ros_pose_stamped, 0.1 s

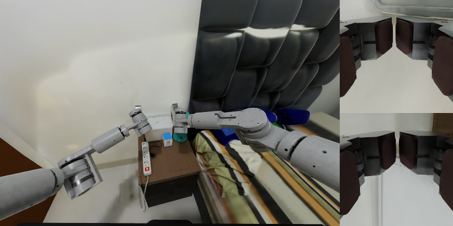R 884 -27 172, 72 7 -69, -68 -15 -72, 19. L 837 258 173, 68 18 -71, -71 -4 -70, 18. Base. Camera 58 1 850, 80 0 -60, 0 -100 0
right_pose: {position: {x: 0.8841, y: -0.0266, z: 0.1723}, orientation: {x: -0.707, y: 0.589, z: -0.276, w: 0.277}}
right_gripper: {position: 0.0188}
left_pose: {position: {x: 0.8370, y: 0.2585, z: 0.1728}, orientation: {x: -0.689, y: 0.615, z: -0.213, w: 0.318}}
left_gripper: {position: 0.0182}
base: {forward: 0.0000, left: 0.0000, turn_left: 0.000}

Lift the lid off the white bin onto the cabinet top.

right_pose: {position: {x: 0.8842, y: -0.0221, z: 0.1724}, orientation: {x: -0.708, y: 0.589, z: -0.274, w: 0.278}}
right_gripper: {position: 0.0172}
left_pose: {position: {x: 0.8375, y: 0.2545, z: 0.1721}, orientation: {x: -0.691, y: 0.614, z: -0.213, w: 0.316}}
base: {forward: -0.0001, left: -0.0002, turn_left: 0.000}
